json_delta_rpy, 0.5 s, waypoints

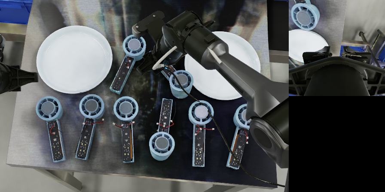R 376 -38 58, 19 13 -97, -59 81 -1, 45. L 293 312 121, 36 2 -93, -4 100 1, 29. Camera -20 13 859, 35 -1 -94, 0 -100 1

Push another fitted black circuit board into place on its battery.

{"right": {"position": {"x": 12.2, "y": 9.0, "z": 14.9}, "rotation": {"roll": 3.8, "pitch": -2.2, "yaw": -0.6}, "grip": 0.54}, "left": {"position": {"x": -0.1, "y": 0.1, "z": -0.1}, "rotation": {"roll": 0.0, "pitch": 0.1, "yaw": -0.1}}}
